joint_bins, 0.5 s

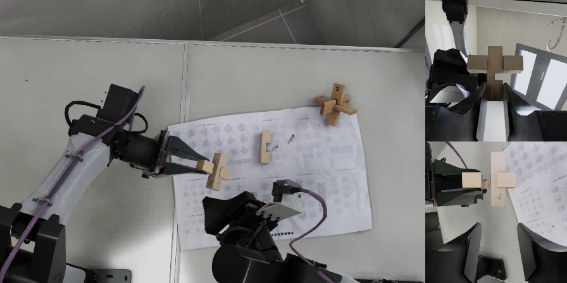R joints 75 79 57 -25 40 91, 173 31 176, 75 34 -56, -20 -70 -68, 47. L joints -15 100 58 -45 71 -97, 244 69 167, -22 -92 -32, 98 -21 -6, 19. Camera 146 42 1028, 17 1 -99, 4 -100 0

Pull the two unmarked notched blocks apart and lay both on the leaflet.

119 139 122 155 129 119 140 128 128 128 128 128 128 0
